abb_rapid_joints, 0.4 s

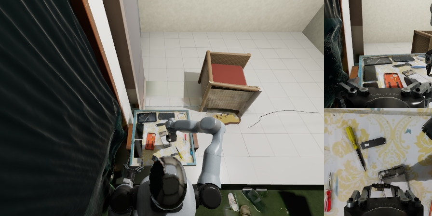R joints -137 -76 71 84 -6 25 -42, 477 -78 55, 1 -1 -100, -4 100 -1, 45. L joints 124 -79 -36 -135 -10 -5 3, 294 205 176, 95 -14 -28, -15 -99 1, 101. Camera -81 30 1390, 57 -2 -82, -2 -100 1
T_ROB_R: MoveAbsJ [-136.8,-76.0,71.3,84.4,-6.1,24.9,-42.0], vmax, fine, tool0;
T_ROB_R: g_MoveTo 45.1;
T_ROB_L: MoveAbsJ [124.0,-78.6,-35.6,-134.9,-10.2,-5.3,3.4], vmax, fine, tool0;
T_ROB_L: g_MoveTo 101.0;

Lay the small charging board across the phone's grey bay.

T_ROB_R: MoveAbsJ [-139.2,-76.8,71.9,86.6,-21.5,31.8,-35.2], vmax, fine, tool0;
T_ROB_R: g_MoveTo 0.0;
